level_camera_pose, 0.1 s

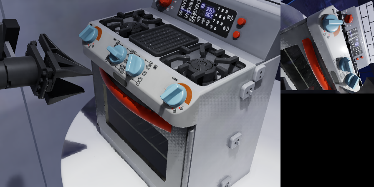R -118 358 537, 77 25 59, 41 -90 -16, 52. Camera 670, 0 58 81, 100 0 0
R470589384577525559541410484052

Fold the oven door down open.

R468596384581515556521402496052
